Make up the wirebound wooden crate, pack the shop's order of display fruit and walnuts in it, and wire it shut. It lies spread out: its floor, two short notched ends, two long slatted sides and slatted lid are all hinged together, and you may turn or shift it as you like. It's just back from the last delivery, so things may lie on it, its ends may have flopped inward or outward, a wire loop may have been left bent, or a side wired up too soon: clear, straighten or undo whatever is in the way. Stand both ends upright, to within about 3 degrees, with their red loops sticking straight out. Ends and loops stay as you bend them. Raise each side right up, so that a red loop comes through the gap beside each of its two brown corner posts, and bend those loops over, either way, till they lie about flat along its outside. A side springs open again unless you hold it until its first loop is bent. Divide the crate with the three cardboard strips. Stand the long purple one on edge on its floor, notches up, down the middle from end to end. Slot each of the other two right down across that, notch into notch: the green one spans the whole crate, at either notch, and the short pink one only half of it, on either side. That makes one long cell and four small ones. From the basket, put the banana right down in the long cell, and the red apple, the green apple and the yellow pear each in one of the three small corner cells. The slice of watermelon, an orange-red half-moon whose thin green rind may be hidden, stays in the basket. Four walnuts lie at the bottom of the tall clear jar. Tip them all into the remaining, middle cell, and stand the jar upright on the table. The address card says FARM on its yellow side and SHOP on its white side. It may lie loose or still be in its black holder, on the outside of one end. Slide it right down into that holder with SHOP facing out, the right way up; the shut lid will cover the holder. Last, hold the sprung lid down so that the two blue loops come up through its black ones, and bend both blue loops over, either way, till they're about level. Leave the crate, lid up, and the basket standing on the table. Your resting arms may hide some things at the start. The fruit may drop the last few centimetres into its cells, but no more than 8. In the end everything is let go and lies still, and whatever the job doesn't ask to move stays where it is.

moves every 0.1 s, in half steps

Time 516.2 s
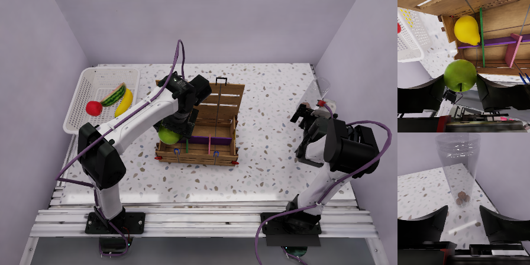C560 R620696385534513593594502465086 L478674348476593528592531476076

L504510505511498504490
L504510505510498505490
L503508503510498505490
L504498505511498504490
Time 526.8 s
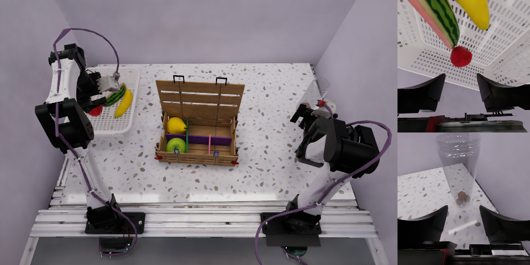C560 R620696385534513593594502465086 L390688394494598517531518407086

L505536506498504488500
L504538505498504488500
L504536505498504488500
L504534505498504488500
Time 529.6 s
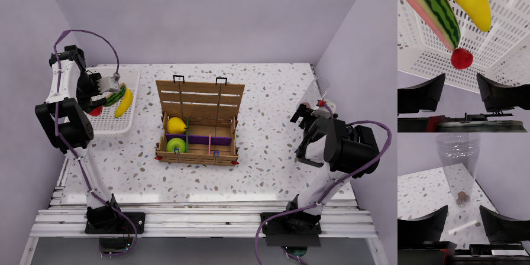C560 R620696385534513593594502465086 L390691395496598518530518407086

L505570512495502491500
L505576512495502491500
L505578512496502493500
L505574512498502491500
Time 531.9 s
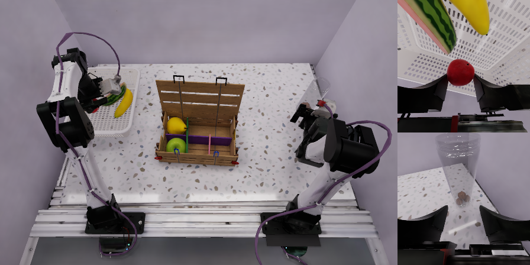C560 R620696385534513593594502465086 L391691394497599516532516407064

L575386468508494485490
L591394465507494484490
L598406462505490481490
L612402453505488478490
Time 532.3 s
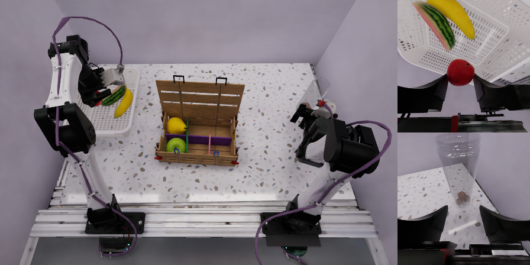C560 R620696385534513593594502465086 L402676390500598520536518408064

L626386451509486477490
L635380446515486474490
L635380443518484472490
L636394441518482469490
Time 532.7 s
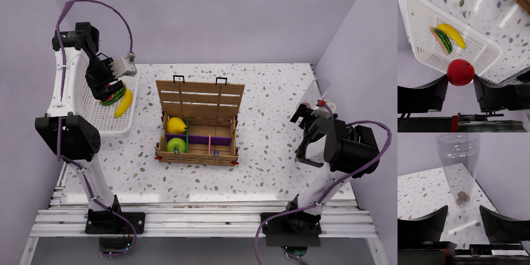C560 R620696385534513593594502465086 L420659384506596527541523412064

L637406442520482468490
L626426448514484467490
L615444453510486468490
L603460461505486469490
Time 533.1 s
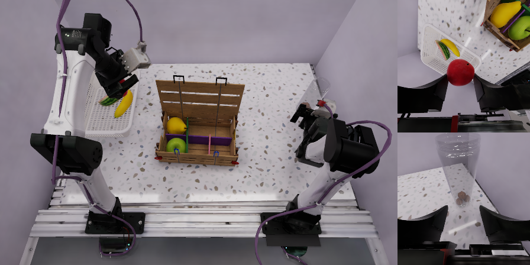C560 R620696385534513593594502465086 L437646376514591538549527417064

L576480472501488476490
L578482471498490476490
L584480469497492474490
L595476464497492471490
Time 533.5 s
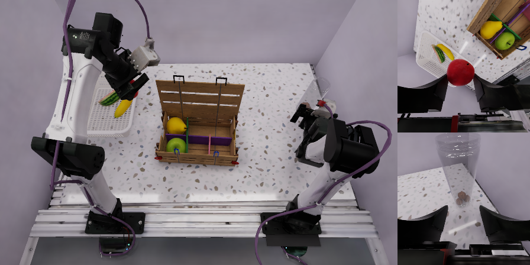C560 R620696385534513593594502465086 L447644373519591538555523419064

L584474469498494476490
L584470466498494473490
L585470465497492474490
L596472461494492471490
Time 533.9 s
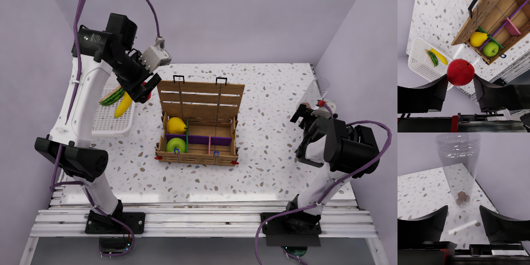C560 R620696385534513593594502465086 L458643368524590537558517421064

L584474466495494475490
L584482466492494475490
L585488468488492476490
L598492462485492476490
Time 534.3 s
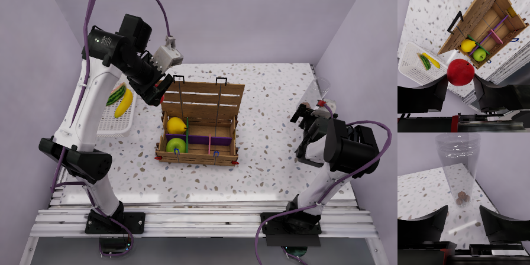C560 R620696385534513593594502465086 L469641363530589535562510422064

L586494469488496479490
L586508472483494480490
L586522475479492481490
L599528472478492480490
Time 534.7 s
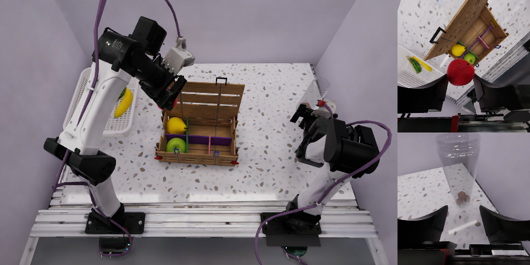C560 R620696385534513593594502465086 L479640358535588532564502424064

L588526478480496483490
L593530480482496481490
L594538484482494481490
L604544481482494479490
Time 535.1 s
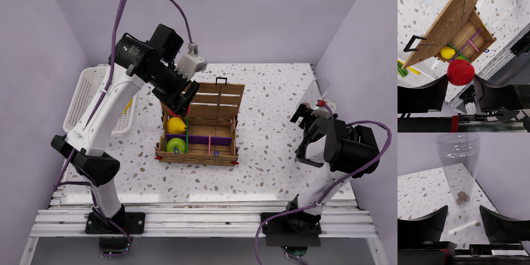C560 R620696385534513593594502465086 L489644353538589526566493425064

L594536484485496482490
L593534487488496479490
L595534488489494478490
L604548483486494478490
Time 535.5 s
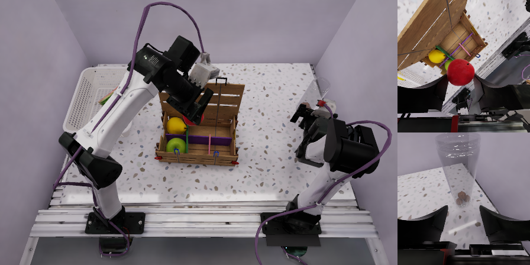C560 R620696385534513593594502465086 L500650349541589521568485428064

L589534485489496478490
L589534491493498477490
L587540498495498478490
L593554495493498480490
